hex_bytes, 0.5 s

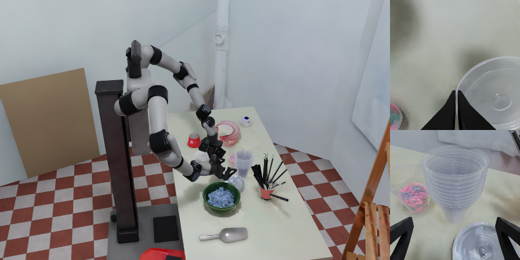R 167 1174 1405, 79 29 55, 57 0 -82, 89. L 85 1236 1557, -4 98 -18, -86 5 51, 2. Camera 1285, 0 56 83, 100 0 0

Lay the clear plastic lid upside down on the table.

8038038047F98038190007B482693375A6358A1FFF
